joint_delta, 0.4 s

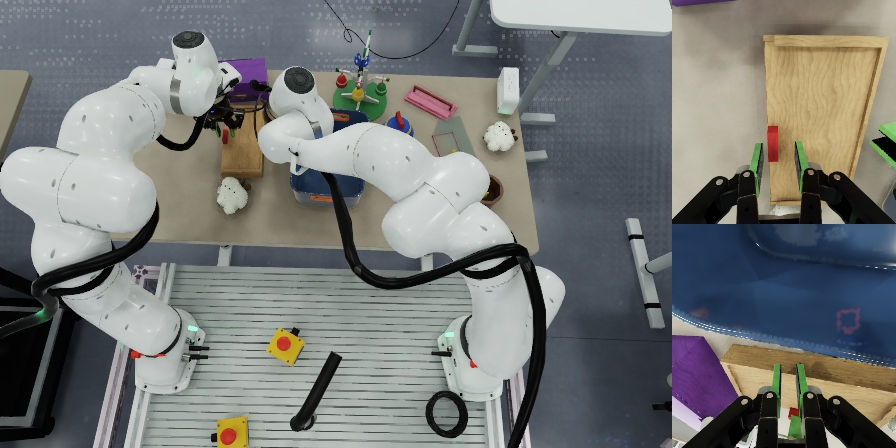R joints 52 39 -9 -85 16 147 126, 563 175 57, 23 30 -93, -97 2 -24, 19. L joints -28 8 17 -123 -5 130 -8, 546 297 64, 0 -1 -100, 5 -100 1, 37. Camera -184 -23 1149, 39 0 -92, 3 -100 2

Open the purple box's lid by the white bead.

R503479491497493477502501 L501495505569521464472499
